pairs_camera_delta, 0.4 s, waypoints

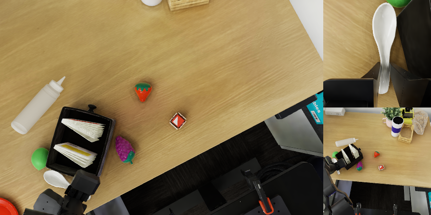R -236 226 822, -21 -26 94, 51 -85 -12, 11. Camera 858, 0 -5 -100

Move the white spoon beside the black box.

position x=-1 y=-1 z=+6 rotation rx=-0.1 ry=+0.2 rz=-0.3 grip=-11
